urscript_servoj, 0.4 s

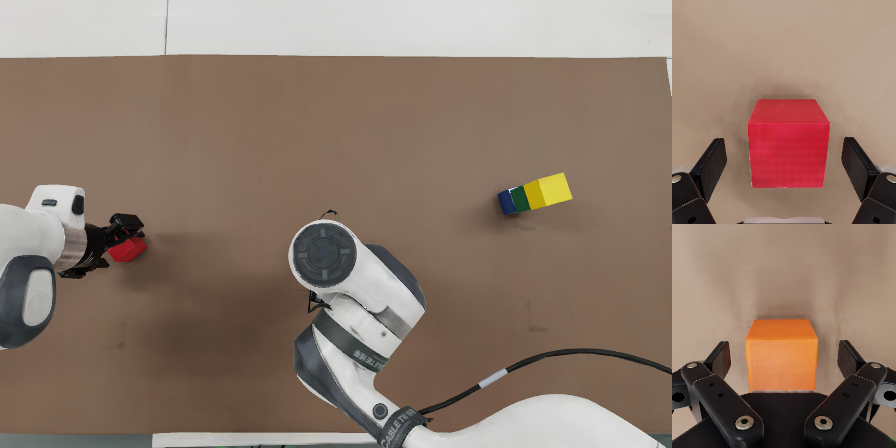R joints 20 24 24 -106 -10 128 154, 469 15 29, -3 0 -100, -96 26 3, 87. L joints 3 2 -5 -135 0 139 -39, 508 426 30, 1 -1 -100, 65 -76 1, 87. Camera 465 5 752, 12 -1 -99, -1 -100 1
servoj([0.3403, 0.4205, 0.4111, -1.8528, -0.1802, 2.2254, 2.6794]) # right
rq_move(1) # right
servoj([0.0566, 0.0326, -0.0920, -2.3540, -0.0086, 2.4221, -0.6819]) # left
rq_move(1) # left

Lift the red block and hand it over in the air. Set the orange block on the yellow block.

servoj([0.3781, 0.4242, 0.3754, -1.8548, -0.1870, 2.2541, 2.6778]) # right
rq_move(114) # right
servoj([0.0563, 0.0592, -0.0921, -2.3278, -0.0006, 2.4162, -0.6926]) # left
rq_move(114) # left
